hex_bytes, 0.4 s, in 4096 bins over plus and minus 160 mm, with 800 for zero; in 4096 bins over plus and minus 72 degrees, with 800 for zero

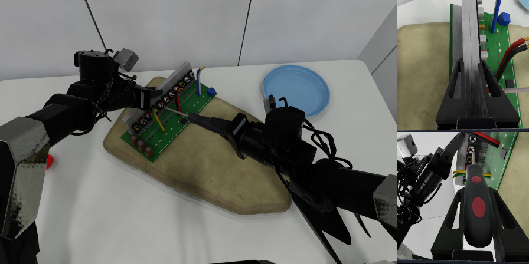R 37 495 287, -70 35 62, 36 93 -12, 26. L -106 540 414, 67 52 53, 74 -35 -58, 16. Camera 646, 0 88 48, 100 0 0

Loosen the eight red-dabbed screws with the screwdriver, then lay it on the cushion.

8057FD8067B8803D22FFF7FE801803800800800FFF
